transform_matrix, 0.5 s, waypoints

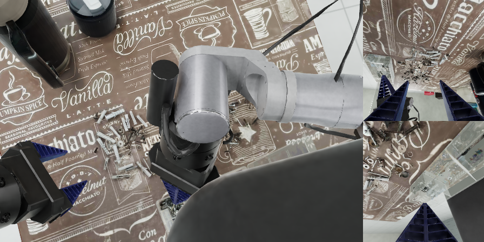R 163 37 70, -37 21 -91, -70 -71 12, 2. L 255 192 136, 15 -44 -88, 94 34 0, 59. Camera 142 35 896, 18 -5 -98, -27 -96 0
right matrix: 0.616 -0.696 -0.368 0.163 -0.674 -0.708 0.211 0.037 -0.407 0.118 -0.906 0.070; gripper: 0.002
left matrix: -0.300 0.941 0.155 0.255 0.831 0.338 -0.442 0.192 -0.469 -0.004 -0.883 0.136; gripper: 0.059

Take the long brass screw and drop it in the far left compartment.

right matrix: 0.628 -0.683 -0.372 0.158 -0.666 -0.720 0.196 0.038 -0.402 0.125 -0.907 0.067; gripper: 0.000
left matrix: -0.300 0.942 0.154 0.255 0.831 0.337 -0.443 0.192 -0.469 -0.005 -0.883 0.136; gripper: 0.060
